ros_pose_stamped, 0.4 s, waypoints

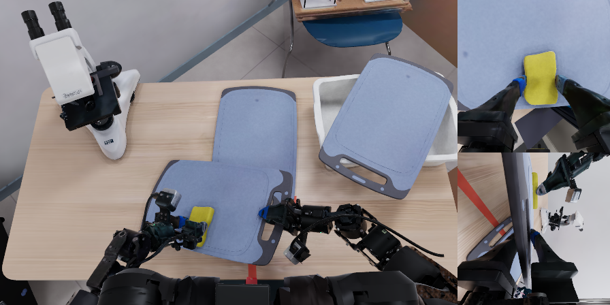R 213 -30 140, 20 89 -41, 16 39 91, 7. L 205 132 102, 39 -53 -75, -33 -84 43, 51. Camera -3 1 994, 40 5 -91, -1 -100 -6
right_pose: {position: {x: 0.2132, y: -0.0303, z: 0.1403}, orientation: {x: 0.120, y: 0.832, z: 0.540, w: 0.041}}
right_gripper: {position: 0.0071}
left_pose: {position: {x: 0.2055, y: 0.1317, z: 0.1016}, orientation: {x: 0.930, y: -0.110, z: 0.239, w: 0.258}}
left_gripper: {position: 0.0510}

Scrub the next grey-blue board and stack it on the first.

right_pose: {position: {x: 0.2130, y: -0.0289, z: 0.1426}, orientation: {x: 0.118, y: 0.830, z: 0.544, w: 0.041}}
right_gripper: {position: 0.0000}
left_pose: {position: {x: 0.2213, y: 0.1970, z: 0.0680}, orientation: {x: 0.949, y: -0.050, z: 0.219, w: 0.223}}
left_gripper: {position: 0.0100}
